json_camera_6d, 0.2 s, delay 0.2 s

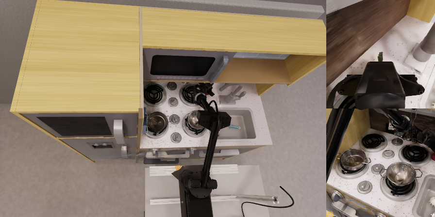R 242 -111 1039, 54 -23 81, 64 74 -22, 8. Camera 1005, 13 -37 -92
{"arm": {"position": [0.242, -0.111, 1.039], "rotation": [0.550, -0.635, -0.543, 0.638, 0.739, -0.218], "gripper": 0.008}}

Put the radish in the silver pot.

{"arm": {"position": [0.233, -0.115, 1.027], "rotation": [0.532, -0.632, -0.564, 0.652, 0.731, -0.204], "gripper": 0.000}}
